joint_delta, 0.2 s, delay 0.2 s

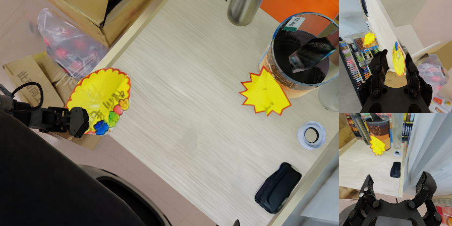R joints -138 -67 85 -113 -76 7 -21, 252 -244 143, 96 14 -26, 15 -99 2, 121. L joints 35 -32 46 -98 141 33 -28, 188 193 44, 48 -67 -57, -33 46 -82, 43. Camera 210 -40 1023, 12 10 -99, 63 -78 0

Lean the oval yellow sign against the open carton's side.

L477562480430512457529501
